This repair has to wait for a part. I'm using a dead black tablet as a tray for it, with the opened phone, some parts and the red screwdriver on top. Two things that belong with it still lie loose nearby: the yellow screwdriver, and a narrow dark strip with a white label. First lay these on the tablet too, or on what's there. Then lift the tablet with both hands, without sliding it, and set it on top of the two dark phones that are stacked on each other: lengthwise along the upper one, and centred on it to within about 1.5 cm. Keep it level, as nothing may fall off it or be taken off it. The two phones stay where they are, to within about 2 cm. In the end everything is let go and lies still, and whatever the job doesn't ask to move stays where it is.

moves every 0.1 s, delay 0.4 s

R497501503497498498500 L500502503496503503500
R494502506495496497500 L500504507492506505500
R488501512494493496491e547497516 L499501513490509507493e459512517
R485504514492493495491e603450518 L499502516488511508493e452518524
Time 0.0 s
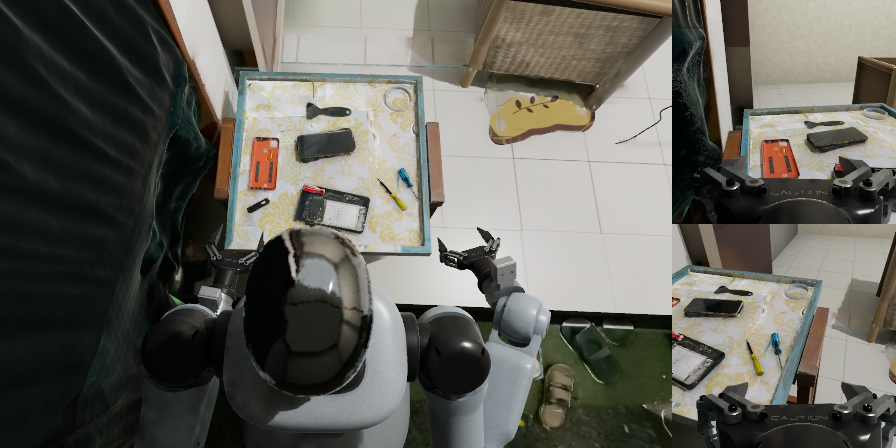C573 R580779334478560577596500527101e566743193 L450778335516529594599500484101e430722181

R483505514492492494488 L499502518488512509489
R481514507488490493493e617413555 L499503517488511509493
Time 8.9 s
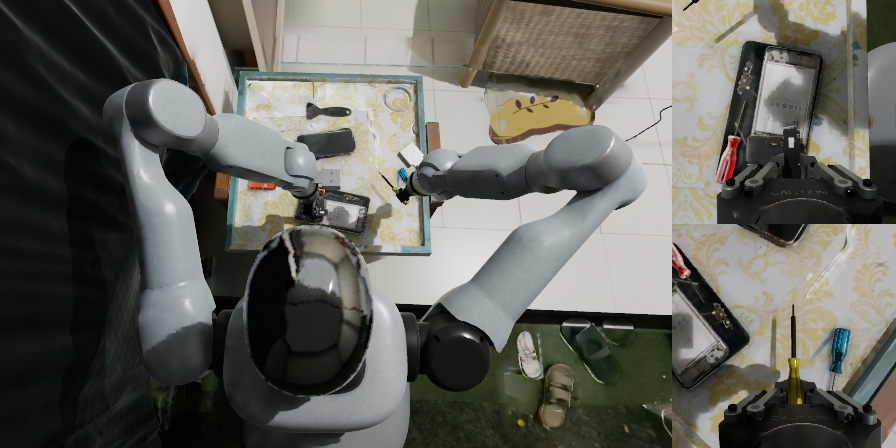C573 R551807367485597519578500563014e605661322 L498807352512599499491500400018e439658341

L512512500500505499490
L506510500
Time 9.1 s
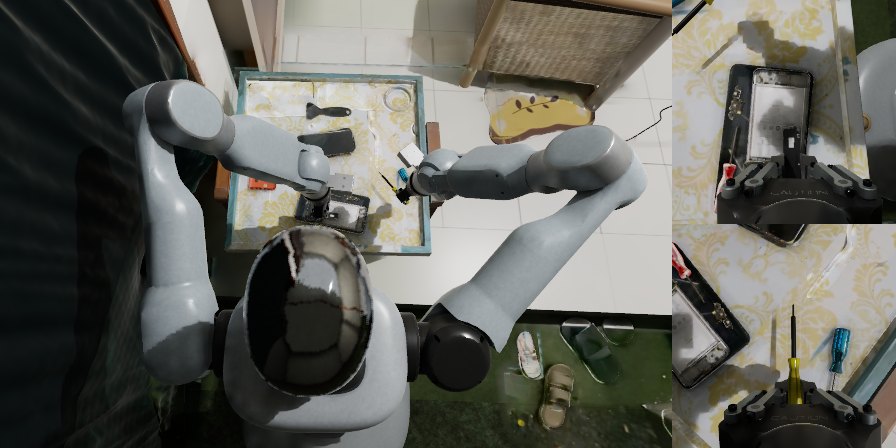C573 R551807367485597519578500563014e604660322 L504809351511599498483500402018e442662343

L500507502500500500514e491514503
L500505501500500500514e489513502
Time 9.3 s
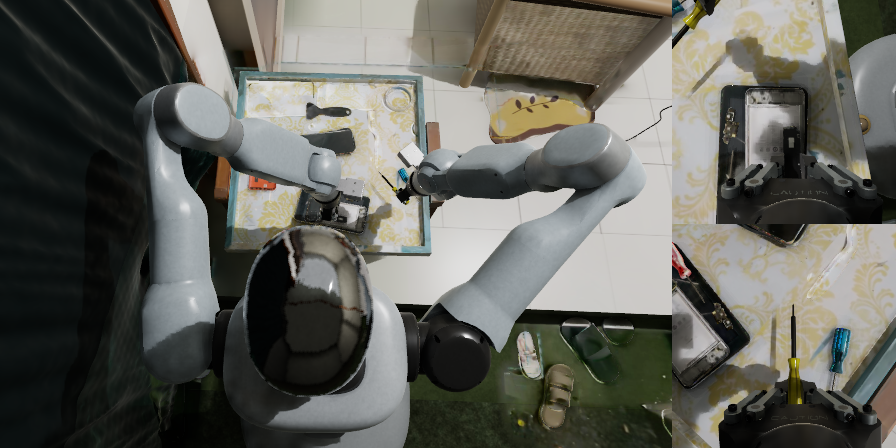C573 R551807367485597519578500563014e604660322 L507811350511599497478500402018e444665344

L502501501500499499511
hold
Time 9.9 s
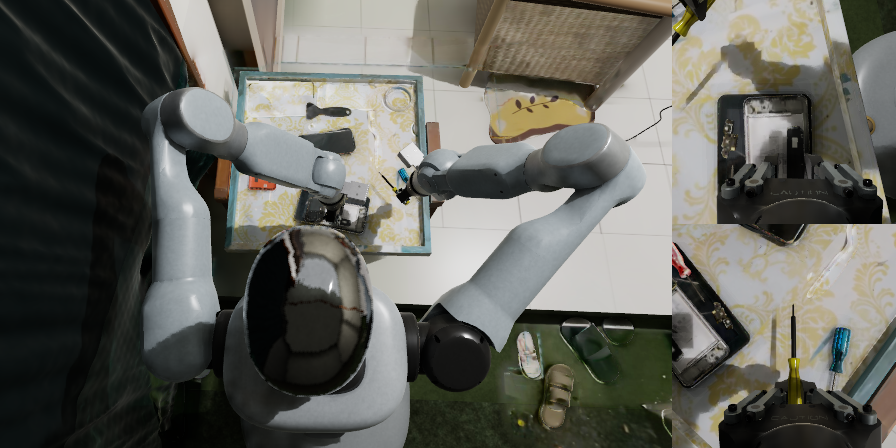C573 R551807367485597519578500563014e604660322 L508814351512599497477500403030e442670345

L501490499
L501491500
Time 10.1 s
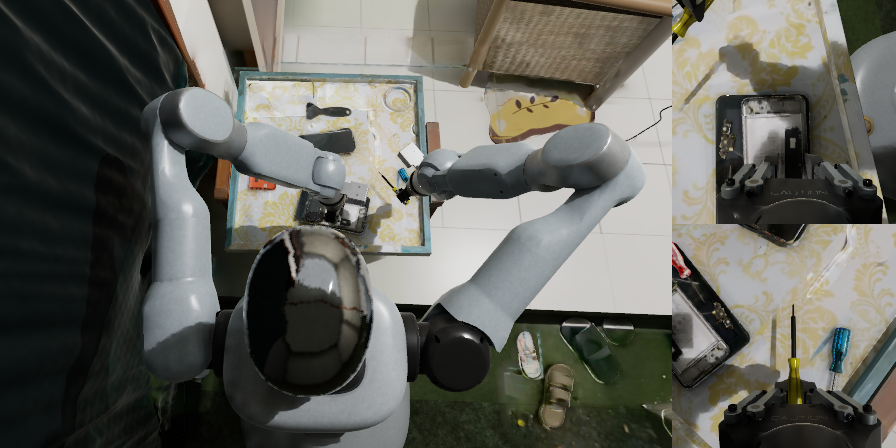C573 R551807367485597519578500563014e604660322 L508813350512599497477500403030e442669345

L501492499
Re496497502 L501493500
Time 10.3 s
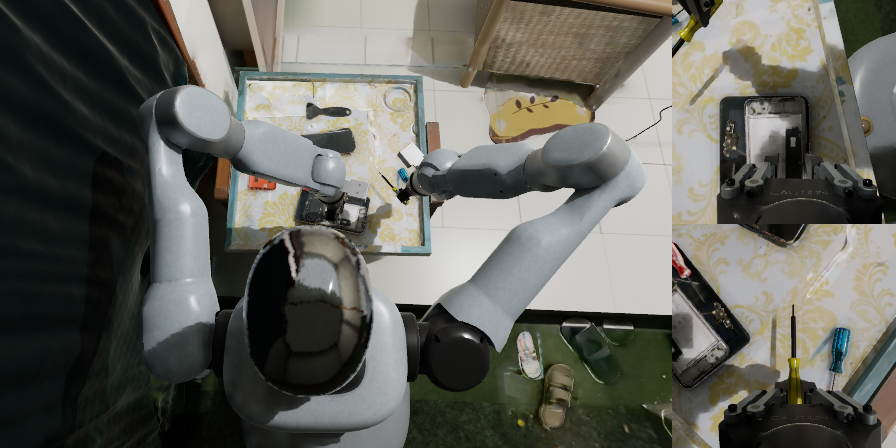C573 R551807367485597519578500563014e604660322 L508810350512599497477500403030e441667344

Re496497502 L501493500
L500492500
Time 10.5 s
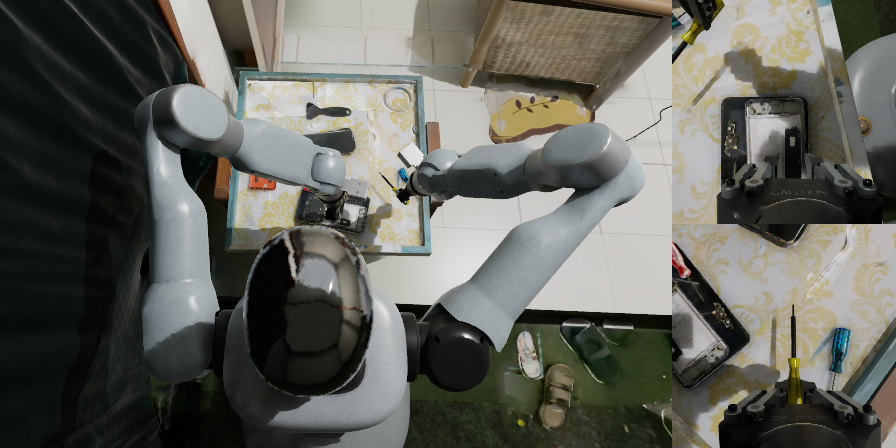C573 R551807367485597519578500563014e604660322 L508809350512599497477500403030e441665344

L500494500
L501497500
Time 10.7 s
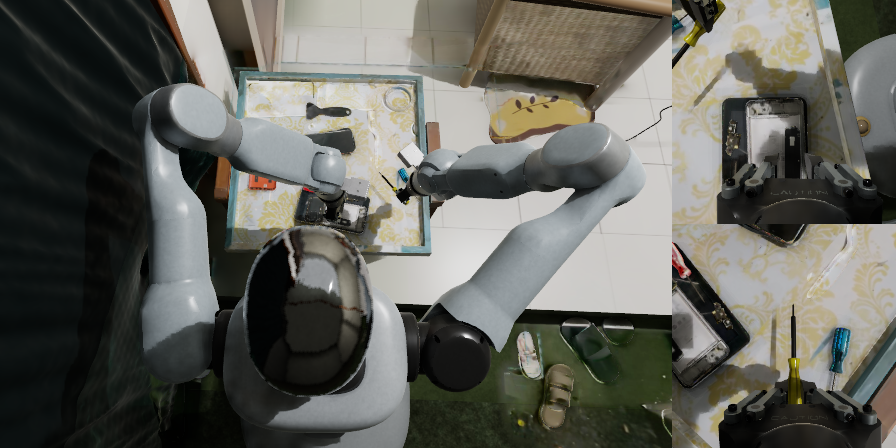C573 R550807367485597519578500563014e603659323 L509807350512599497477500403030e441664344

hold
hold
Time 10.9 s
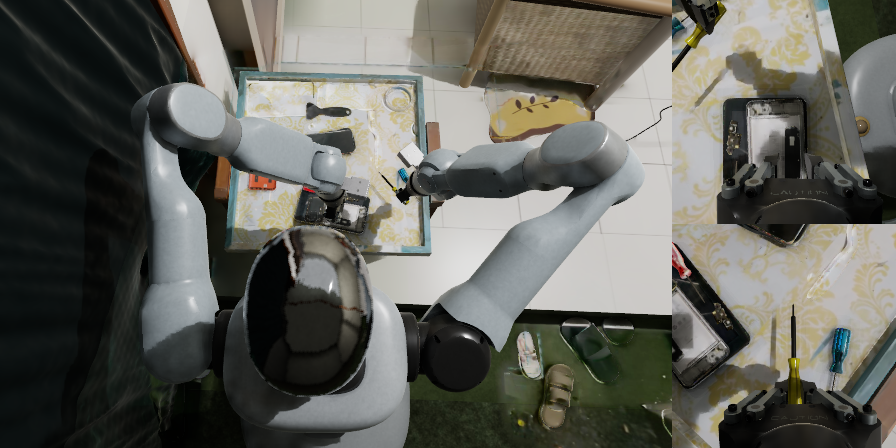C573 R550807367485597519578500563014e603659323 L508806350512599497477500403030e441664343

hold
hold
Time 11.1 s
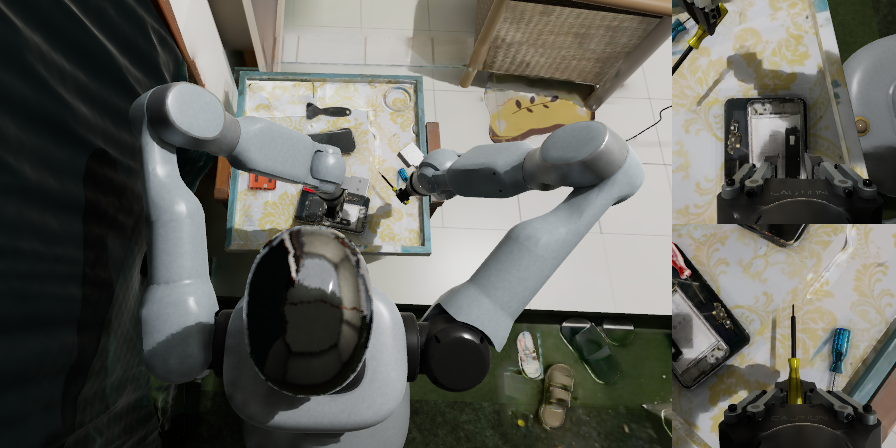C573 R550807367485597519578500563014e603659323 L508806350512599497477500403030e440663343

hold
R494497498500495500490 L495498500500497500500
R488493497500491500490 L490497500500493500500
R479493495500486500490 L483498501500488500508
R472495493500483500490 L479500501500485499508
R469496492500482500490 L476502500500485499511
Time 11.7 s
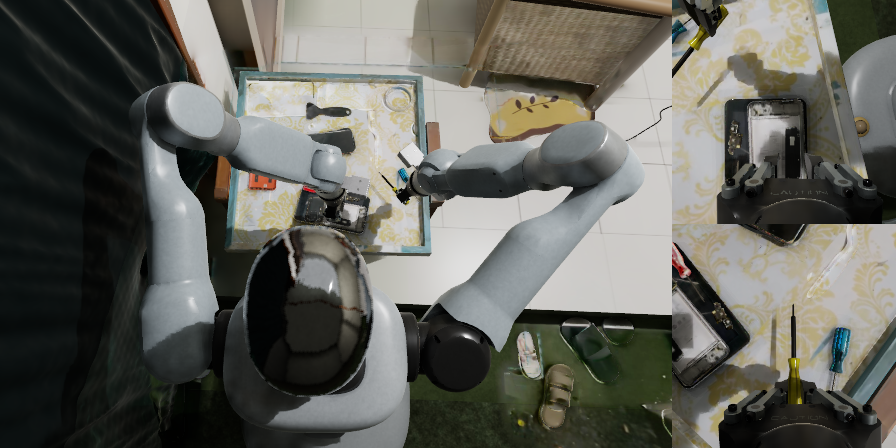C573 R550806367484597519576500565014e602658323 L508805350512599497479500402030e439663343

R469498492500481500490 L475503498500485499507e485493494
R469500492500481500490 L475504498500484500509e490490494
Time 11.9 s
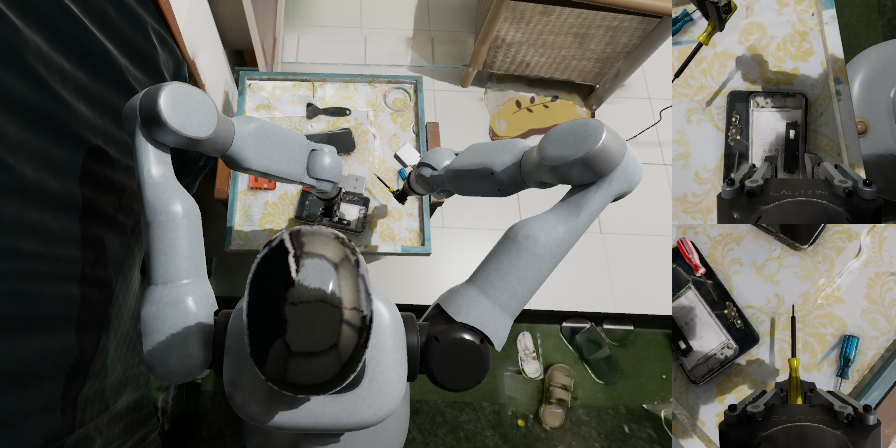C573 R546805366483597517570500572014e600657324 L505805351513599498487500401032e435663342

R469501493500482500490 L473503501500484500506
R469503493500482500490 L474504500500484499508
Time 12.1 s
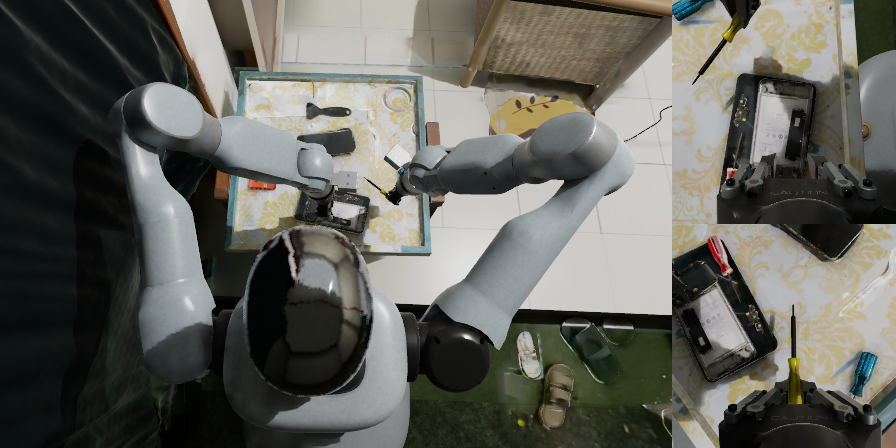C573 R540804365480597514559500580014e596656326 L500805352514599500499501400039e430663342

R469504494500482500490 L474505500500484500506e488494494
R471508494500482501490e481510512 L476506498499484499509e494493495
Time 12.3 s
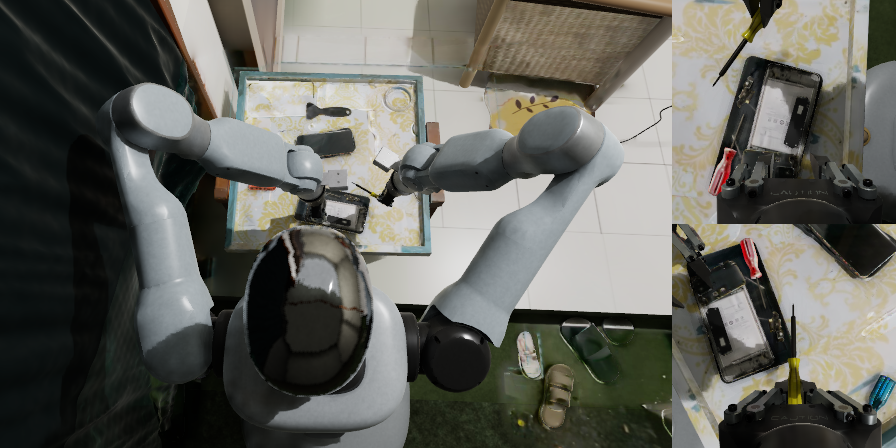C573 R532804363478597511544500590014e591655330 L494805352514599502514500401045e426662340

R471511494500482501490e483514512 L474506501500484500506
R480513495500487500490 L478507500500487500506
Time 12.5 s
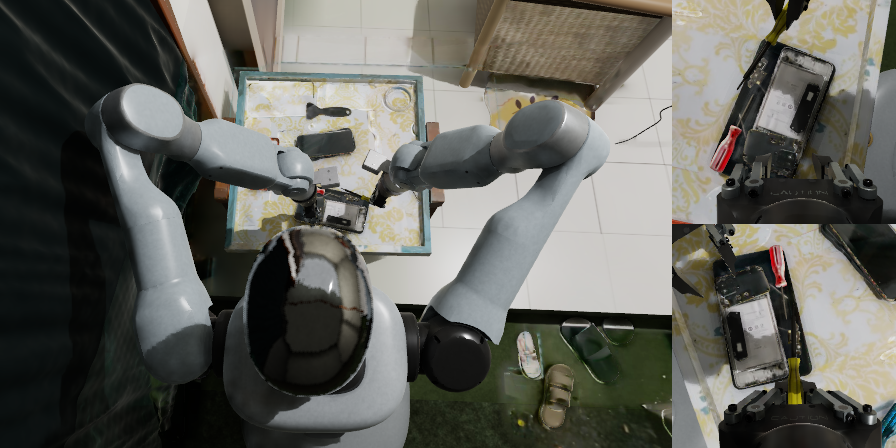C573 R527804362478597508535500594014e587656332 L490806353514599504523501403048e423662339

R487513498500490500490 L487507499500491500500
R496512500500495500490 L493505498500496500500e507496501
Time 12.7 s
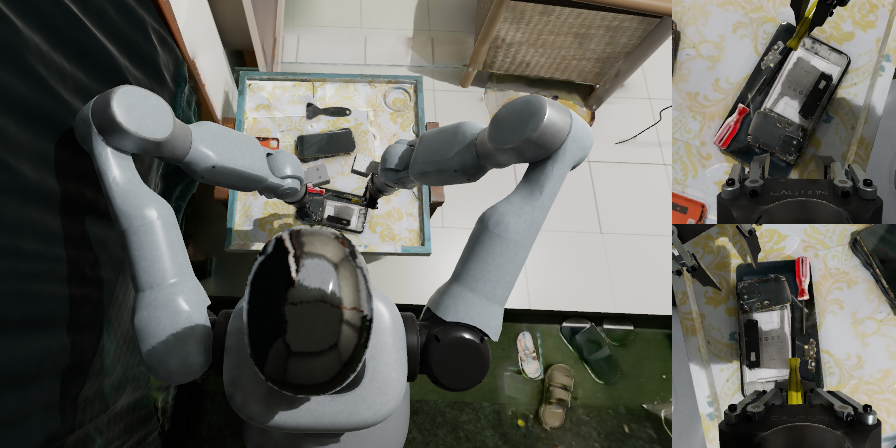C573 R520806360476597504518500598014e582658335 L484807353515599506537500407054e420661338

R499512501e504514503 L497503498e512492502
R501509501500500500514e508513501 L498501499
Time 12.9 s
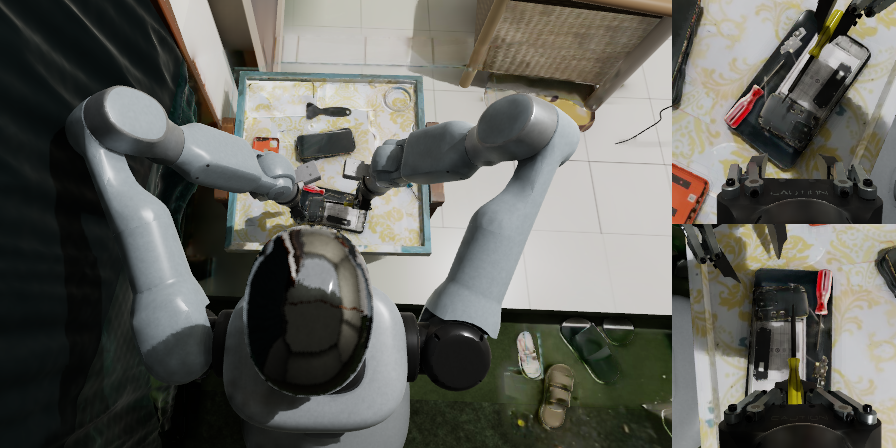C573 R516808359476597502511500599014e579660337 L481808354514599507544500410057e418661337

R499505501500500501513 L498501499
R499501501500500500511
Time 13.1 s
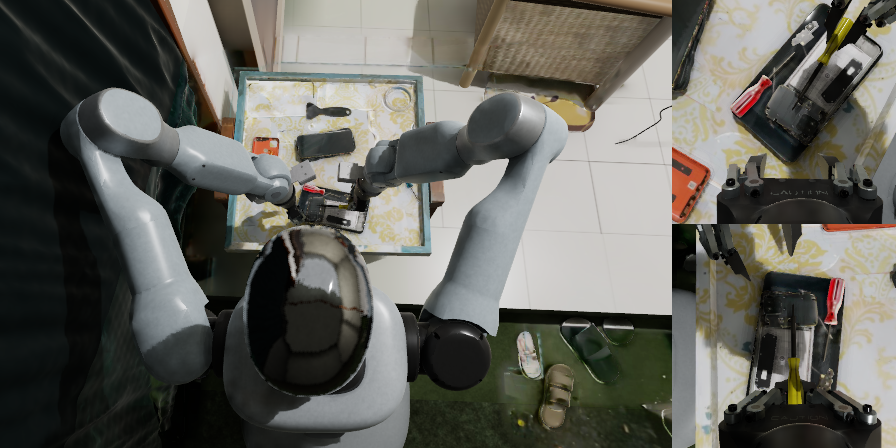C573 R515810359476597501507500600014e578662338 L480809353515599507547500412058e418661337

hold
R499494501
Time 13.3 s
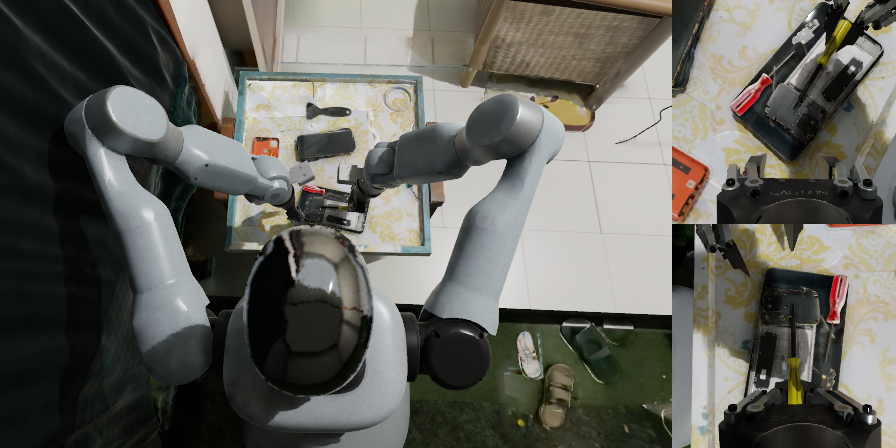C573 R515813359476597501506500600015e578664338 L480809353514599508547500412058e419660337

R499488501
R500484502502495498506 Le506496501
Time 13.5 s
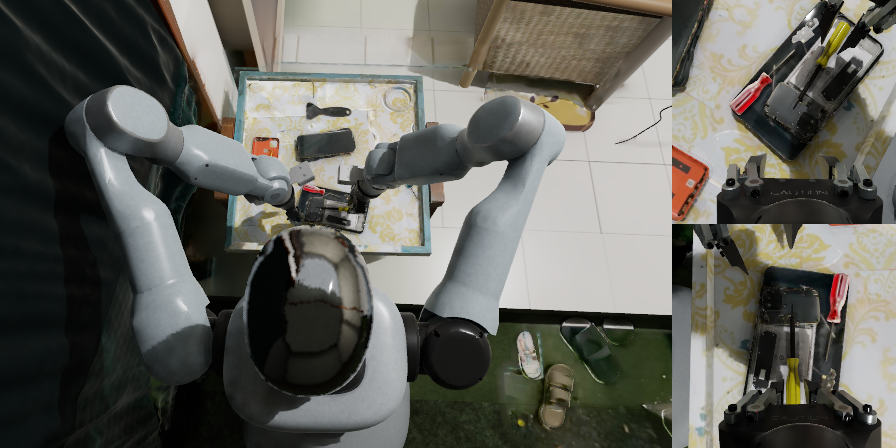C573 R515813359476597501506500600025e579665338 L479809353514599507547500412058e420660337

R502483502503490496506e498487496 Le507496501
R507484507503486494512e495486497
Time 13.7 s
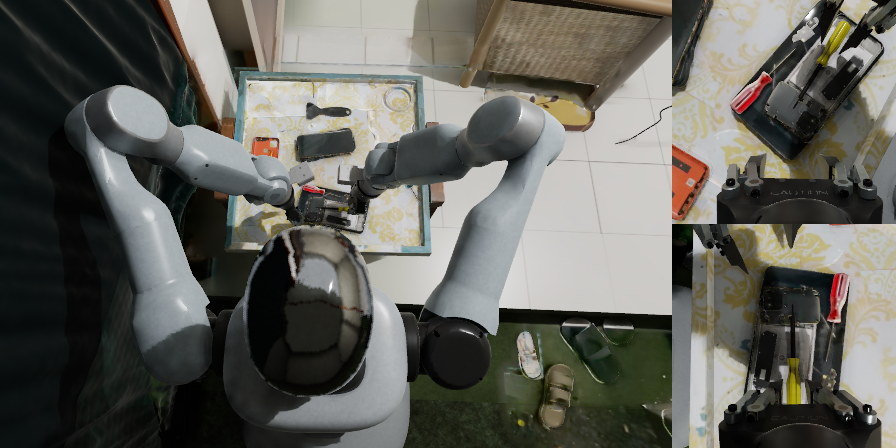C573 R515812359476597501506501600025e579663338 L479809353514599507547500412058e420660337

R511485511503484493509
R515491517505483492513
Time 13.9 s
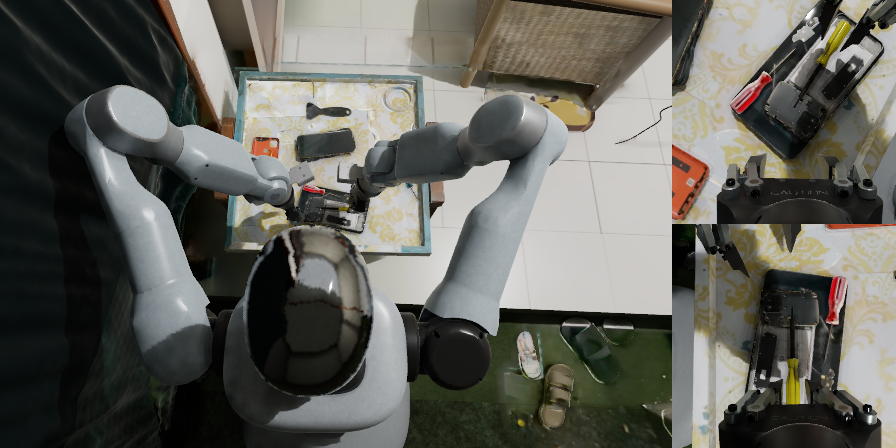C573 R515809359477597501504500600027e579661337 L479809353514599507547500412058e420659337

R516497517505485493509
R512500510502491496506e503503500
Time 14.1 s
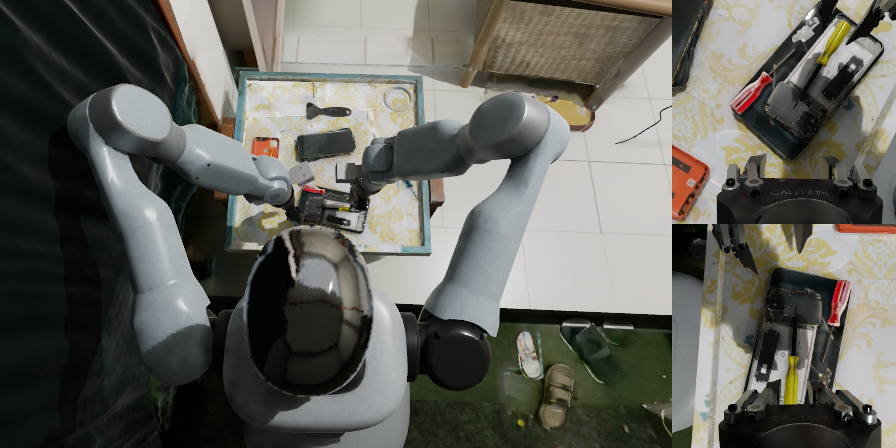C573 R517805360483598500490498599035e577657337 L479809353514599508547500412058e421659337

R509503508502492496510e508508501
R507506508502492497508
